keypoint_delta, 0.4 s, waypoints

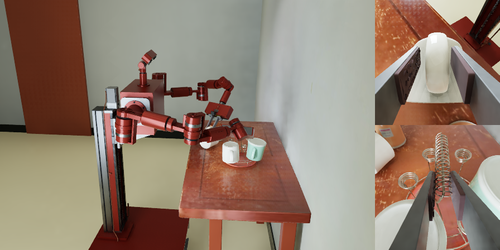R 282 705 1728, 22 58 79, 96 0 -27, 15. L 135 741 1955, -44 73 -53, -76 1 65, 31. Base. Head 0 42. Camera 854, 0 34 94, 100 0 0

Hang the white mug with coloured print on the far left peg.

R499500500516500497487500504 L469474463564554567558555574 B500500499 E500499
